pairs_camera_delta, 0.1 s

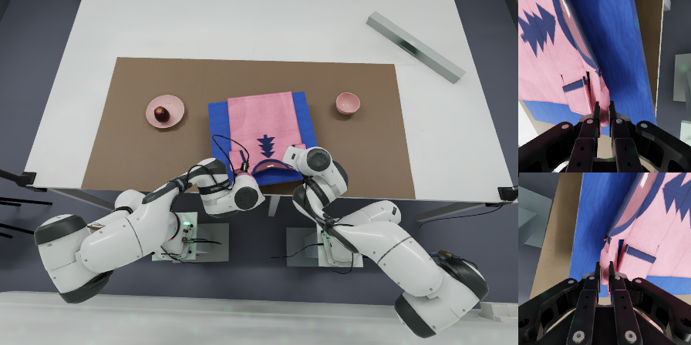R 173 -26 1081, 0 4 100, -38 -93 4, 12. L -71 10 1068, -10 -18 98, -17 97 17, 12. Camera 1179, 0 -33 -94

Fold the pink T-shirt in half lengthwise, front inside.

R: position x=-12 y=+7 z=-10 rotation rx=+0.1 ry=-1.8 rz=-0.9 grip=-12 | L: position x=-2 y=+8 z=+2 rotation rx=+0.0 ry=+2.0 rz=-1.8 grip=-12
